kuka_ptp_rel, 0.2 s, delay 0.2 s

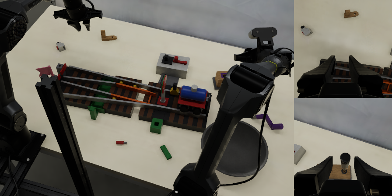R joints -19 119 -84 68 37 -89, 543 -312 165, 71 36 -61, 44 -90 -2, 42. L joints -6 106 -91 2 66 -22, 418 272 186, 26 2 -96, 33 -94 7, 28. Camera -360 -317 960, 57 25 -78, 40 -92 0

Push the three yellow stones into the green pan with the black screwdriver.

R: PTP_REL {A1 0.13, A2 0.57, A3 -0.70, A4 -0.32, A5 0.35, A6 0.41}
R: GRIP(29.8)
L: GRIP(28.3)
